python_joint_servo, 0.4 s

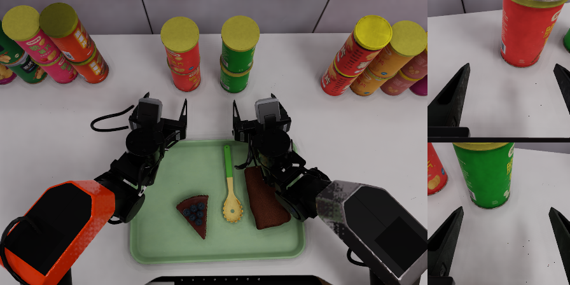R joints 39 122 -51 -50 -26 8, 434 -74 67, 94 16 -31, 17 -99 0, 81. L joints -30 119 -43 -60 20 -7, 440 120 66, 93 -18 -31, -19 -98 0, 81. Camera 159 18 845, 24 0 -97, -1 -100 0
right.servo_j([0.677, 2.131, -0.884, -0.878, -0.449, 0.140])
right.gripper.move(0.081)
left.servo_j([-0.531, 2.075, -0.745, -1.043, 0.353, -0.115])
left.gripper.move(0.081)

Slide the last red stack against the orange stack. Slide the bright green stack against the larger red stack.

right.servo_j([0.692, 2.159, -0.936, -0.863, -0.423, 0.132])
right.gripper.move(0.082)
left.servo_j([-0.553, 2.090, -0.780, -1.029, 0.331, -0.097])
left.gripper.move(0.082)
